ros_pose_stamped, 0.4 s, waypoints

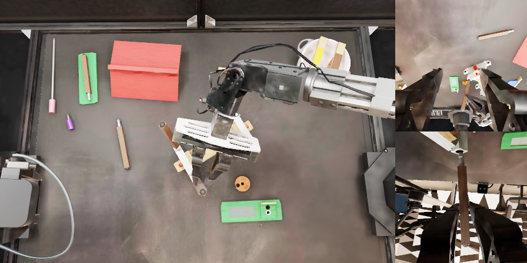R 26 -1 149, -70 29 -65, -24 -96 -17, 11. L -2 251 261, 0 -30 -95, 100 0 0, 49. Camera 4 -1 705, 20 1 -98, -1 -100 -1
right_pose: {position: {x: 0.0257, y: -0.0009, z: 0.1492}, orientation: {x: -0.905, y: 0.075, z: 0.398, w: 0.127}}
right_gripper: {position: 0.0111}
left_pose: {position: {x: -0.0019, y: 0.2514, z: 0.2612}, orientation: {x: 0.698, y: 0.700, z: -0.108, w: 0.106}}
left_gripper: {position: 0.0488}

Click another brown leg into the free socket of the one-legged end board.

right_pose: {position: {x: 0.0275, y: 0.0005, z: 0.1455}, orientation: {x: -0.905, y: 0.075, z: 0.399, w: 0.128}}
right_gripper: {position: 0.0000}
left_pose: {position: {x: -0.0018, y: 0.2515, z: 0.2611}, orientation: {x: 0.698, y: 0.700, z: -0.108, w: 0.105}}
left_gripper: {position: 0.0501}
